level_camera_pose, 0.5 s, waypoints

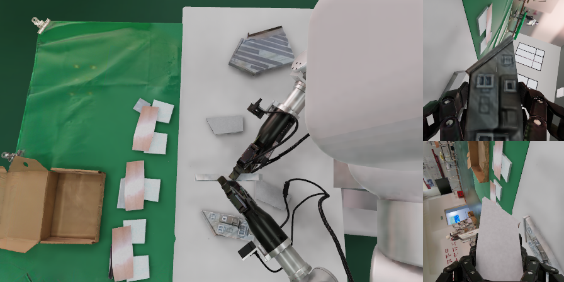R 78 819 38, -58 27 -76, 40 92 2, 71. L 45 834 33, -59 24 77, -40 -92 -2, 72. Camera 990, 0 98 18, 100 0 0
R520705259442527424540592502071 L511709258441524577460408498072

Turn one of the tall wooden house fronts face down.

R520705259442527424540592502055 L511708259441524577460408498106
